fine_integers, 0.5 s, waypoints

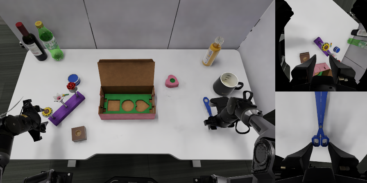R 243 -353 48, -1 0 -100, 13 -99 0, 47. L 225 352 168, 47 3 -88, 85 27 46, 42. Camera -7 -13 853, 45 1 -89, 2 -100 0
24255,-35338,4779,-31315,-2013,85,4739,22532,35218,16763,16492,21836,4420,4187

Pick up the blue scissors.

24718,-35385,5097,-31358,-2178,-77,4094,22571,35219,16848,16499,21832,4412,4126
